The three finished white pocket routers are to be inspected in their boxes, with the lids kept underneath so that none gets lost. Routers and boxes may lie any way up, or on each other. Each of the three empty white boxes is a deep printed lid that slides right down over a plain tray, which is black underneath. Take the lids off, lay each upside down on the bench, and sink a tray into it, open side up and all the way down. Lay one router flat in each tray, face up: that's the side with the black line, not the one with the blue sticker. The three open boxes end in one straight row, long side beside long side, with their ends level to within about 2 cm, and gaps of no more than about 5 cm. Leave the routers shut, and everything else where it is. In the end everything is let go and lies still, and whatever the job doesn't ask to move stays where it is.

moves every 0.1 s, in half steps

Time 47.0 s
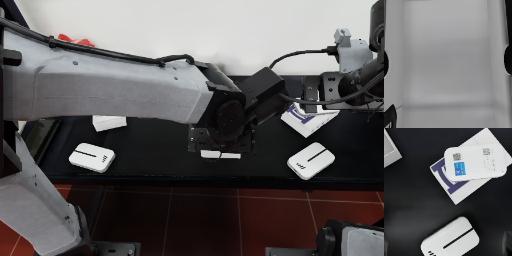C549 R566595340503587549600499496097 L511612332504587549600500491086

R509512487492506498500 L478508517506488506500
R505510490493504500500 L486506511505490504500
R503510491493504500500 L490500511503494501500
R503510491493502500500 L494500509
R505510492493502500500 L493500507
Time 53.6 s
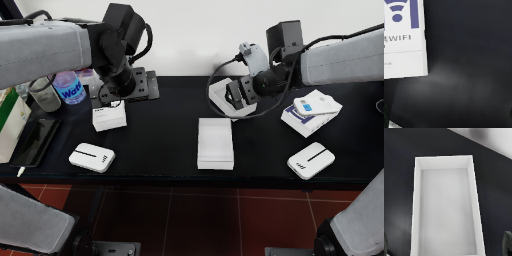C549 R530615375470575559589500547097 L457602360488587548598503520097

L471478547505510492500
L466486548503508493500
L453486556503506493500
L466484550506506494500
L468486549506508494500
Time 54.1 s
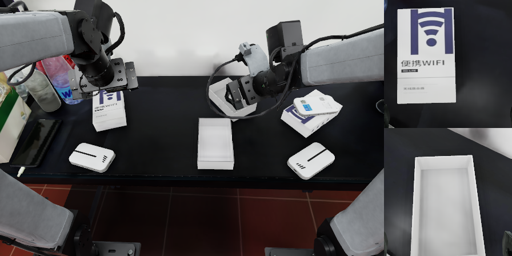C549 R530615375470575559589500547097 L444602367486587546597503525097

L464490552506508494500
L454494558506506494500
L471492547507508496500
L489506538506510494500
L499514532506510494500
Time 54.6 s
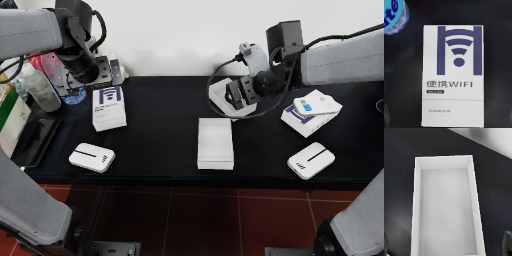C549 R530615375470575559589500546097 L434604372483588545596504528097

L498524530504508495500
L497526525502506496500
L500526519501506494500
L505518516501508494500
L509516513501508494500
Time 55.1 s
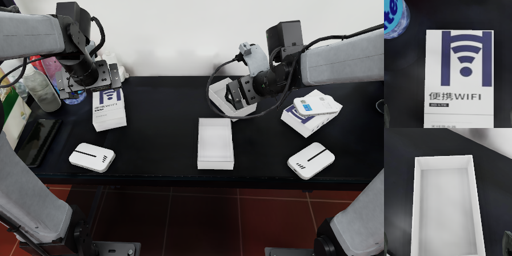C549 R530615375470575559589500546097 L432608374483588544596504529097

L514516515503508493500
L516520514503508493500
L516524514503508493500
L517524515503508493500
L517516515503510493500
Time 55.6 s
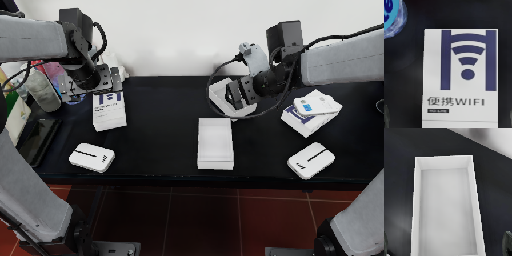C549 R530615375470575559589500546097 L431612375483588544596504529097

L516510514503508493500
L516506514503508493500
L516506511503508493500
L515506509503508493500
L515504509501508494500
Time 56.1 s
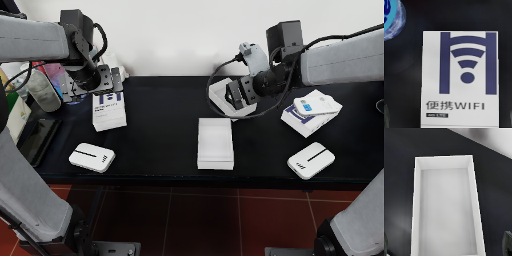C549 R530615375470575559589500546097 L431612376483588545596504529097

L517504508501508494500
L517504508501508494500
L515504509501508494500
L517504508501508494500
L517504508501508494500
L517504508501508494500
L517504508501508494500
L517504508501508494500
L514502507501508494500
L510500505502506496500
L508498505
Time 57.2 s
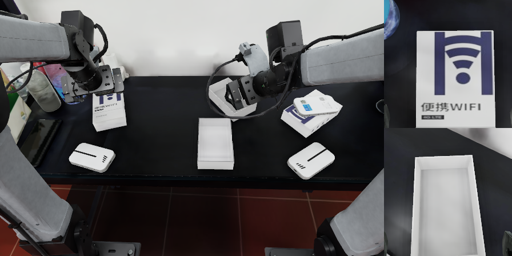C549 R530615375470575559589500546097 L432613376485588545596502527097

L505498504
L504500502
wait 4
R497506502501496502500 L503506501
R493510504 L504510502
R492522510501494502500 L502520506499502498500
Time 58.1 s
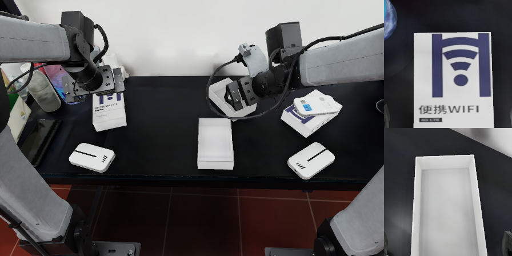C549 R529617376469575558588500547097 L432614377486588546597502526097

R491528515500492500500 L501530509
R489536519502492499500 L502538511
R488536522504492500500 L502542511
R490532525506494498500 L501544513
R491532527508498497500 L500544514
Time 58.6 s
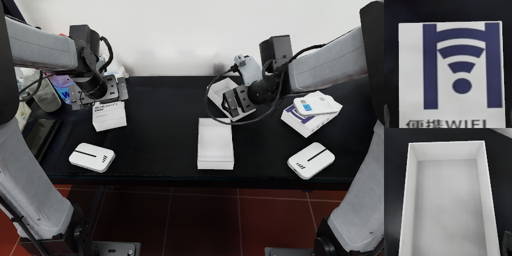C549 R528626378468577555587502549097 L433623378487589544597502525097

R494528523508500497500 L500540514
R497524521508502497500 L499536513
R503512515506502498500 L499524513
R505504511506502498500 L499516510
R506502506 L499506510
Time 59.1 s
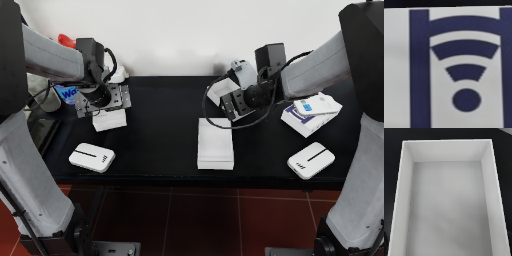C549 R526630380467575557587501549097 L433629378487589545597502525097

R507502503 L500500507
R505502504 L500500504
R504500502
R504500502501500497494
R504500502501500497494
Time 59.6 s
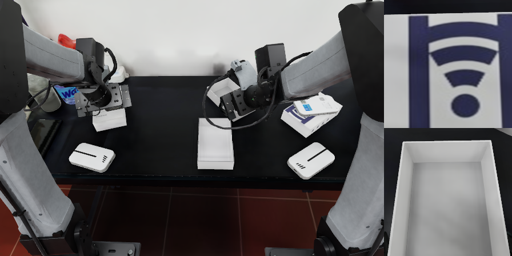C549 R526630381467575558587501549094 L433629379487588546597501525097

R504500502501500497488
R504500502501500497488
R504500502501500497488
R504500502501500497490
R504500502501500497492
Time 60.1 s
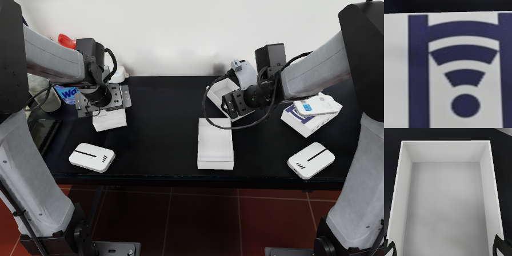C549 R526630381467575558587501549081 L433630379487588546597501525097

R504500502501500497494
R504500502501500497494
R504500502501500497504 L500500500499500498494
R504500502 L498500501499500498494
R504500502 L498500501500500500488
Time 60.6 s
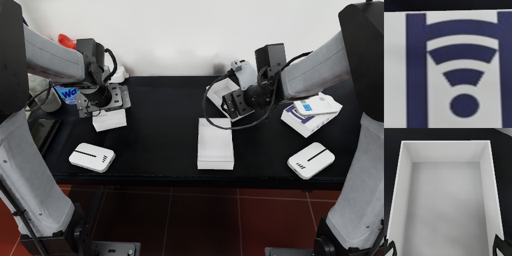C549 R526630381467575558587500549081 L433630379488588546597501525090

L498498501500500500488
L498496501500500500489
L498496501500500500492
L498496501500500500494
L498496501500500500494
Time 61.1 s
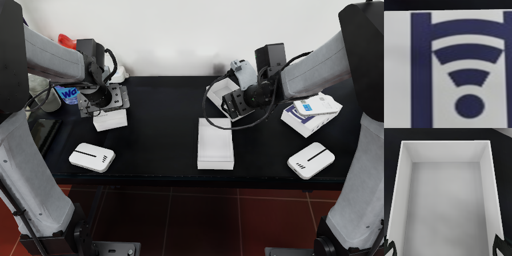C549 R526630381467575558587500550081 L433630379488588546597501525086

R500476507503502501500 L496496500500500500504
R500452514 L494496502501498502500
R499428513 L495474508504498502500
R498404508507502503500 L494452513506498501500
R497390492507504503500 L494432513506498501500
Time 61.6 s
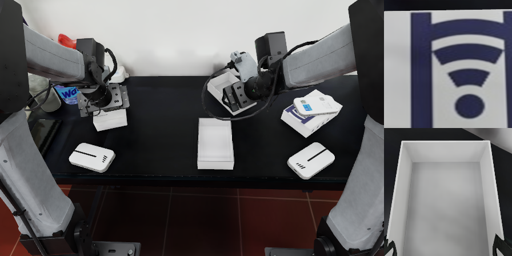C549 R527623382469576558587498549081 L433629379488589545597501525086

R497386481506508501500 L496414512507498500500
R495416451499516498500 L497404509508498502500
R493448426495522496500 L497400507508498502500
R494476413491526497500 L498408504507498500500
R500490405490534495500 L507418496506498501500
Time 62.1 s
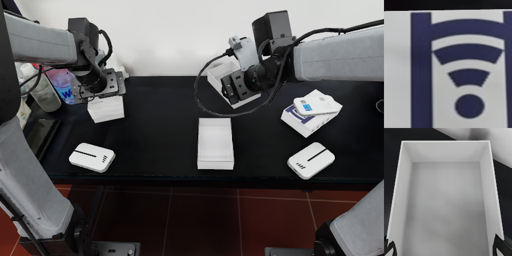C549 R526610373477577560590493543081 L433618381488588546597501524086

R502488406490538492500 L517424489504496502500
R503478408495542492500 L526426488506496501500
R505472409499544491500 L543442477504494502500
R513476409499548491500 L555460467502494503500
R518482405498550489500 L559476459499492503500
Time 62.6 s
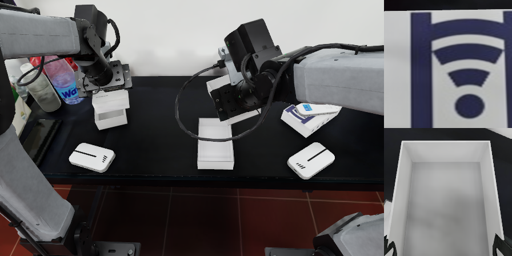C549 R522606355494579561595486527081 L441611377489588546597501523086

R515476409499552491500 L563484457499492503500
R515470412502552492500 L558488458499490503500
R516464425504550495500 L552484466502488503500
R512476445507544496500 L539480475507490503500
R513494461506540498500 L525480484508490502500
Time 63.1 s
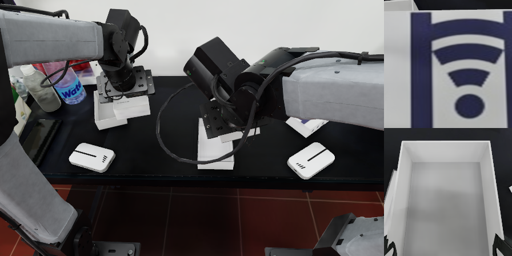C549 R519603340512580559597479508081 L455612372489589544598502521086

R511510469505534497500 L513480487507490500500
R509518485504526500500 L504478495507490500500
R508516495506518501500 L498476497507492503500
R507512500507514503500 L495476496507492503500
R506514501507510503500 L493476497507494503500
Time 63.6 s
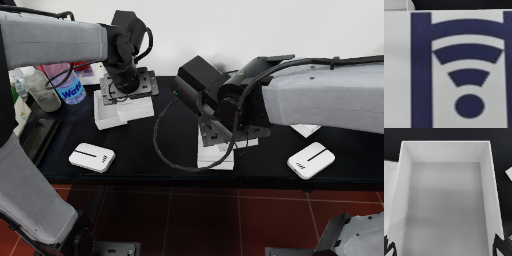C549 R519607337520580557597476499081 L457612371489589544597501523086

R503518501506508501500 L493478497507494503500
R502518499506506501500 L493478497507494503500
R500516500507506503500 L493478497507494503500
R503512501507506503500 L493478497507494503500
R503508501507506503500 L495478496507496503500
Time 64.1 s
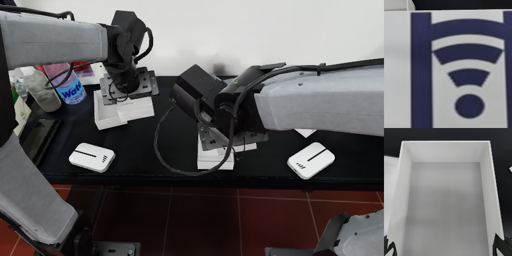C549 R519610337521580556597476499081 L457612371488589544597501523086

R503504501507506503500 L495478496507496503500
R503502501507506503500 L496480498504496502500
R504502500504506502500 L496486498
R506502498504506502500 L496488498
R506502498504506502500 L497486499
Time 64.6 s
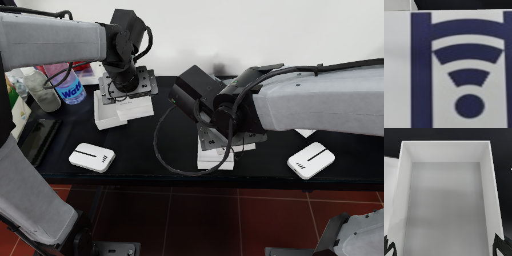C549 R518610337520580557597476499081 L456611370488589545597501524086

R506500498504506502500 L497486499
R506500498504506502500 L498486501
R506500498504506502500 L498486501
R506500498504506502500 L499486503
R506500498504506502500 L499486503
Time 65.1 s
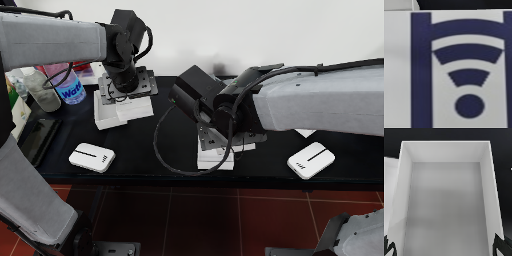C549 R518610337520580557597476499081 L456611370487589544597502525086

R506500498506504501500 L499486503
R504500500 L499486503
L499486503
R498494501 L499486503
R498494501 L501486502
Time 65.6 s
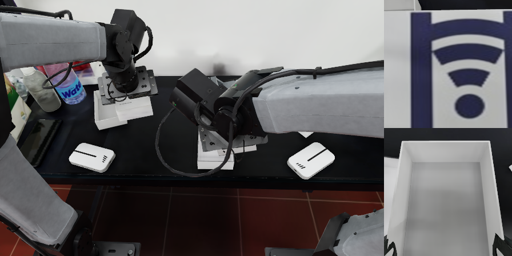C549 R519611337522579557597476497081 L456611370486589545597502525086

R499494498 L500488504
R499494498 L502492503
R500494500 L500496504
R500494500 L501496502
R500494500 L502496503
R500494500 L502496503
R500494500 L502496503
R500494500 L500496504
R500494500 L500496504
R500496500 L500498504
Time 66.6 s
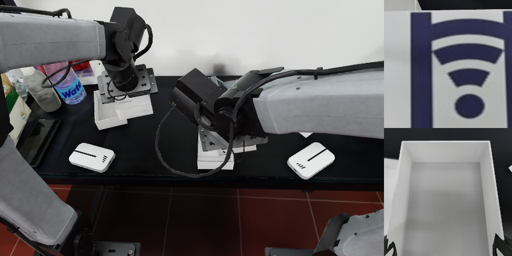C549 R519611337521579557597476496081 L456610370486588545597502525086

L499498503
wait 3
R490494499497500502500
R478490500493498504500
R469492501488496503500
R462498501484496501500
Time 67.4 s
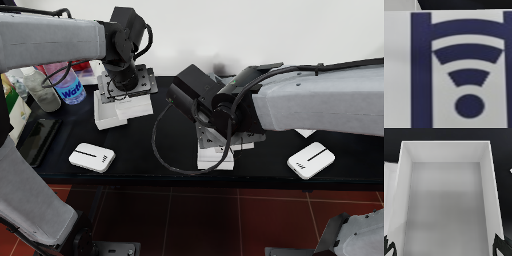C549 R517609338520579558597478497081 L456609370486588545597502525086

R462512496479496497500
R463520491477494494500
R468524494482496497500
R470524498486496500500
R477522501489498502500
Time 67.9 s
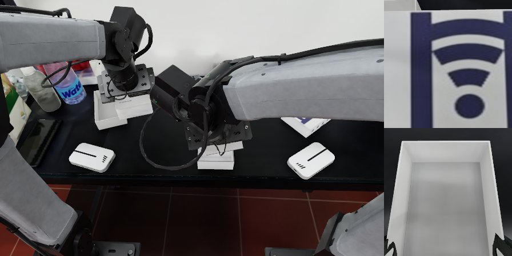C549 R512612338522583552597474500081 L456609370486588545597502525086

R484518501492498503500
R488516500494498502500
R493518500496500500500
R498524497495500496500
R502528496494500494500
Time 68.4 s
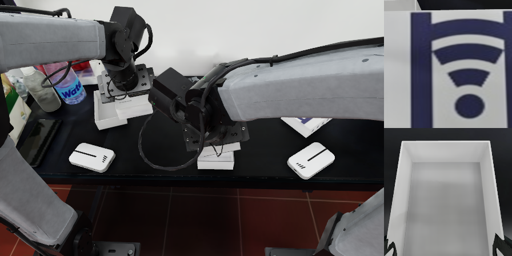C549 R511613338522583552597475500081 L456609370486588545597502525086

R504526495494500494500
R503520498494500494500
R502516499
R502514499
R502512499
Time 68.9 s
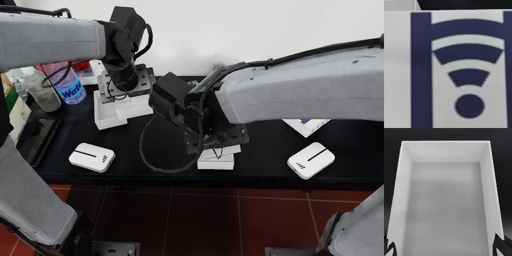C549 R511615338522583551596474501081 L456609370486588545597502525086

R502512499
R502512499
R502512499
R502512499
R502512499
R502510499
R502504499
hold
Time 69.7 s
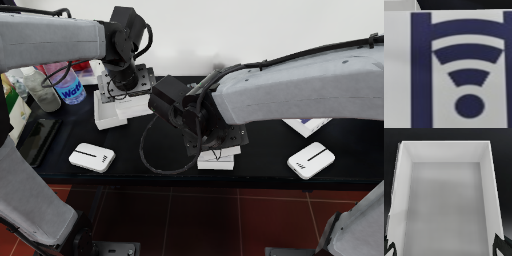C549 R511616338524583550596472501081 L456609370486588546597502525086

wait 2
R499498503503500501490
R500498507504500500490
R496500512507500500490
R493502514510500501490
R490504518511500502490
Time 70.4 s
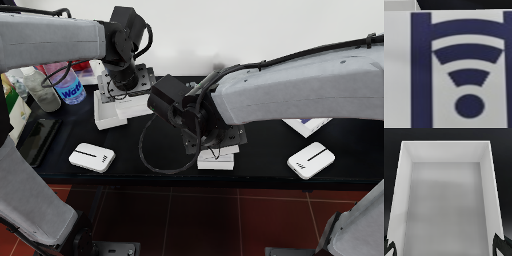C549 R510616339523582552596473500081 L456609370486588546597502525086

R489506519514500503490
R489506519514500503490
R489506519514500503490
R489504516515500505490
R491504515517500504490
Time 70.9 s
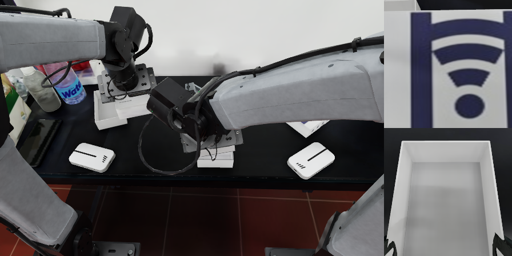C549 R509618342521580556597475498080 L456609370486588546597502525086

R491504515517498504490
R490504514517498504490
R490504514517498504490
R488504515517496504490
R485504514514496507490
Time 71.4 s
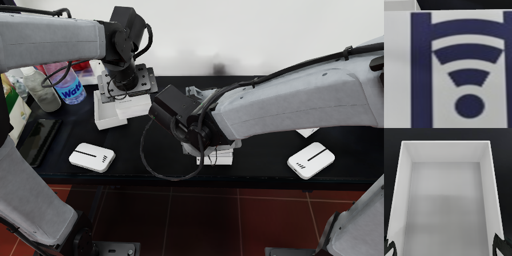C549 R508620343519576562598479496080 L456609370486588546597502525086

R484504513512496511490
R482500512509498518490
R482498512507500522490
R480496513506500525490
R478496510506500527490
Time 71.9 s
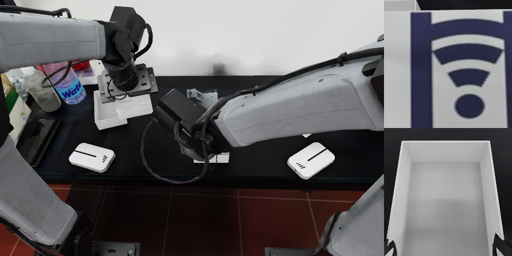C549 R507622344514575565599484496080 L456609370486588546597502525086

R480496510505500526490
R479498509503500527490
R481504507500498522490
R482510505500498519490
R483510504498498516490
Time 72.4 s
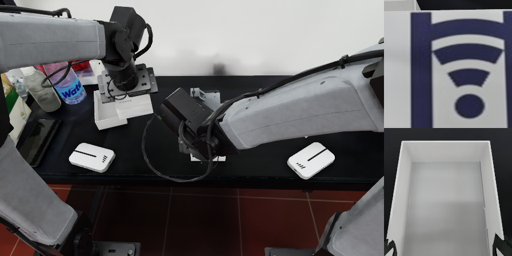C549 R505623346508574566600493495080 L456609370486588546597502525086

R485510503499498513490
R487508501498498511490
R491508501499498510490
R492506503500500507514
R494504502500500507514
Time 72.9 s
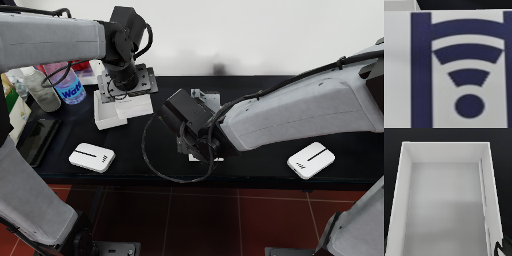C549 R504624346506575566600496496088 L456609370486588546597502525086

R494502502499500506510
R494502502
R494502502
R494502502
R490490506497498507500
R486478511494498506500
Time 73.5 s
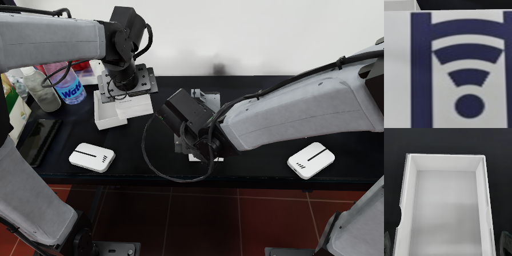C549 R504624346505575566600497496093 L456609370486588546597502525086

R488464518482498505500
R490454521471496502500
R497454518458496501500
R507464507447494496500
R510480494448492493460
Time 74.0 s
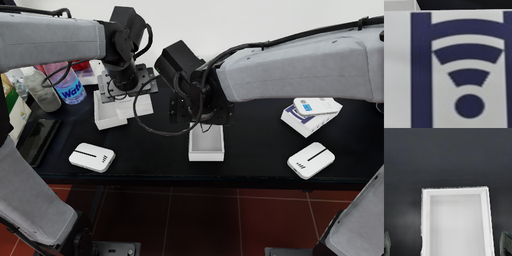C549 R501612355502584553600503493084 L456609370486588546597502525086

R512492482453492490460
R514524470465490489460
R514546467475492490466
R510566475483492492475
R506576484488494493491
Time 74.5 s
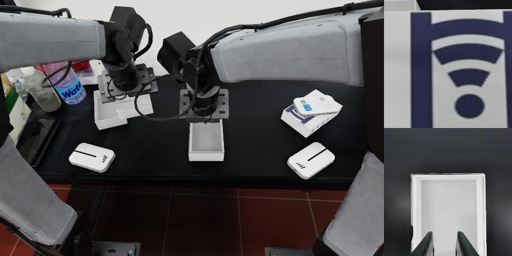C549 R503617352505592539600497494020 L456609370487588546597502525086

R499576491494496499500
R493568497
R495554496
R495546496503498505500
R497538492
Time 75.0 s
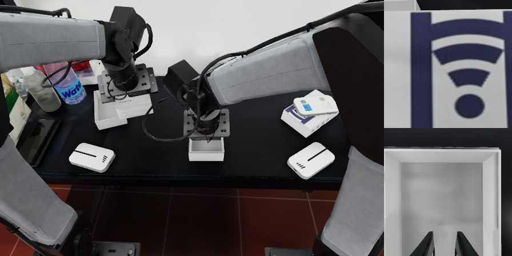C549 R505629350506593537600496494020 L456609370487588546597502525086

R497534492
R497530492
R499528491
R499520491
R500522488
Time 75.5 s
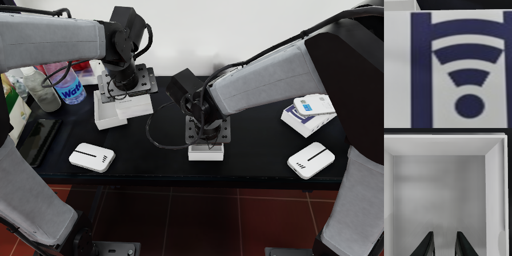C549 R505632349504592539600498494020 L456609370487588546597502525086

R494486499498498501500
R487450509499496503500
R486412511
R484380513499498503500
R494396499497498499500
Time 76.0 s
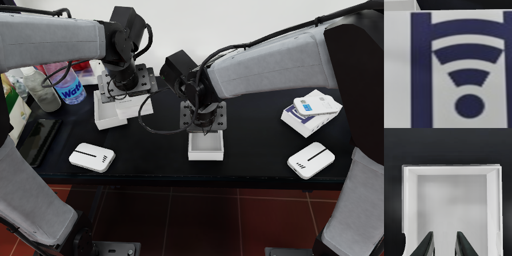C549 R502621353502591540600500494020 L456609370487588546597502525086

R506428484492498495500
R515470476490498492500
R514490477490498492500
R507488486495498496500
R502486492
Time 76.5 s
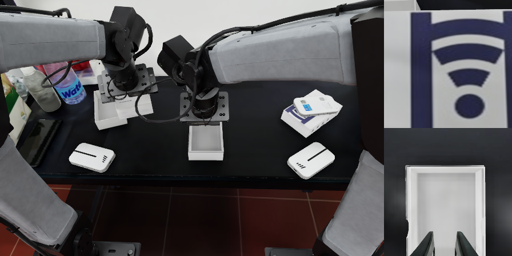C549 R503617351505593537600496494020 L456609370487588546597502525086

R499484498
R497482499
R497482499
R497482499
R497482499
R497482499
R497482499
R497482499
R496484500
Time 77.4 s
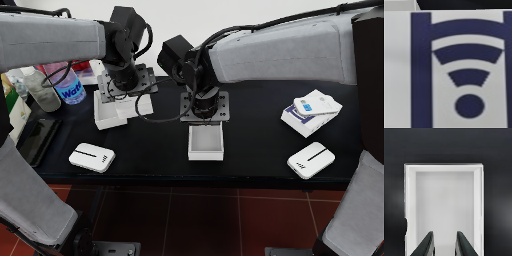C549 R504616351506593536600496494020 L456609370487588546597502525086

R497486499
R497490499
R499494498
R497494499
R497494499
R497494499
R498494501
R497494499
R497494499
R498494501
R498494501
R497494499
R499500498500498507540 L508496502503500491500
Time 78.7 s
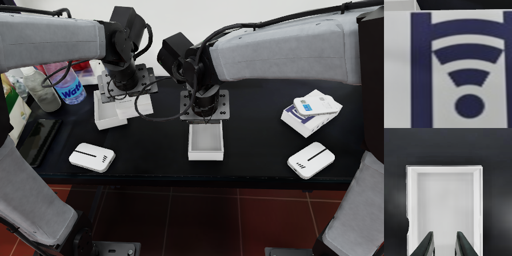C549 R504615351505593536600497494029 L456609370487588546597502525086

R502504496499498513540 L515492505505502482500
R501494502500500526540 L523484502508502469500
R502488503502500537539 L526476495509502459500
R497480509504502547530 L527470490511502450500
R488472510504500554511 L534474486508504445500
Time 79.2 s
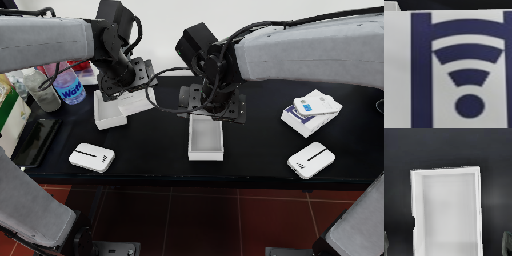C549 R505612351492593537599512491097 L459606371502587550596485523086

R480470513505500559500 L540478484507504441500
R478470514505500559500 L542478485506506439500
R477472512504500562500 L544476484506506439500
R475468513504498562500 L545470485508506438500
R475464513505498563500 L546468487509508437500
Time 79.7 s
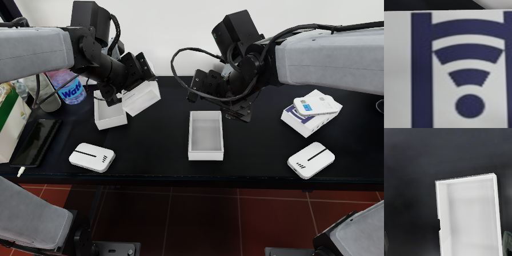C549 R505607353464584540589544488097 L463602369530580553586454521086

R473458513507498562500 L546466487509508437500
R474456512508498564500 L546462487509508437500
R474454512508498564500 L548460486511508436500
R478452514511498565500 L545456485511508436500
R478448514511496565500 L545454485513508435500
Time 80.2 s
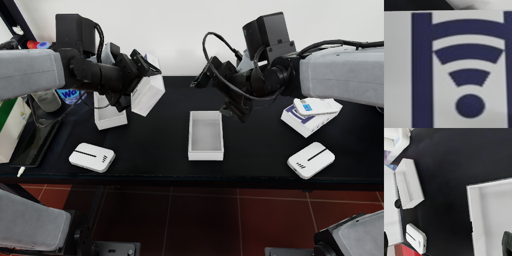C549 R504600356437564544565574485097 L470598366558560555562424518086

R478446514511496565500 L542450487514510436500
R478442514511496565500 L542448487514510436500
R480440513512498563500 L542448487514510436500
R483440514512498563500 L541448486514510436500
R484440513512498563500 L540446484515510438500
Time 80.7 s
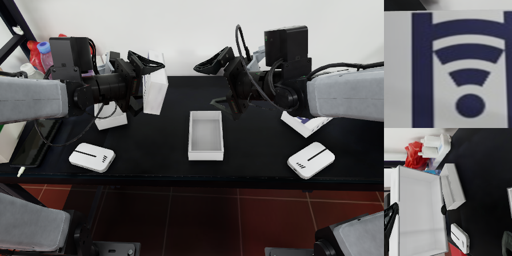C549 R502593359420537548534593485097 L476594364575534557532406514086

R487440513514498562500 L540442484515510438500
R478450510513500553500 L541442490515508445500
R472454508512500545500 L541440493514506455500
R473458506512500533500 L534442494514504467500
R474464500511500521500 L525450494512502478500
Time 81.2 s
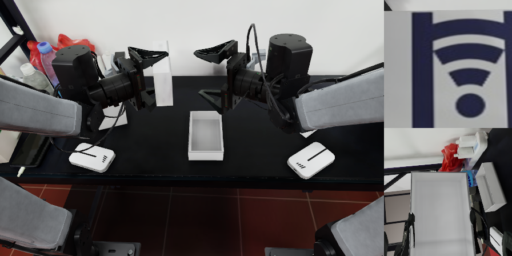C549 R499586361414513550508599487097 L482587363582509556505400508086

R477474498510500512500 L516468495507500486500
R480484499510500508500 L513482494503500491500
R481490500508500505500 L513488494500500493500
R482490502508500505500 L511490495
R482490505508500505500 L512488497
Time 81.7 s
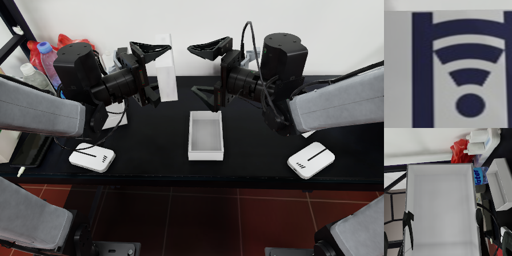C549 R495584361414509550504599489097 L484584363583505556501400508086

R487490506509500503500 L509488496
R490488506508500502500 L508488497
R494488506508500502500 L503488498
R493488504508500502500 L503488498
R494492502508500502500 L502488496
